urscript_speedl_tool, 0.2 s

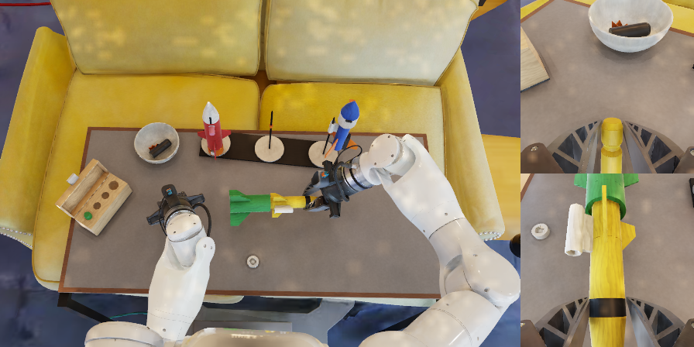R 144 1164 442, -59 80 -6, -6 4 100, 30. L -217 1206 466, -31 71 63, 90 1 43, 18. Camera 1459, 2 91 41, 100 -2 0

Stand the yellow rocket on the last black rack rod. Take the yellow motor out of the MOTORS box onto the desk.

speedl(in_tool([0.000, 0.001, -0.001, 0.00, 0.02, 0.00]), a=5) # right
rq_move(255) # right
speedl(in_tool([-0.012, 0.000, 0.086, -0.01, -0.10, 0.01]), a=5) # left
rq_move(208) # left
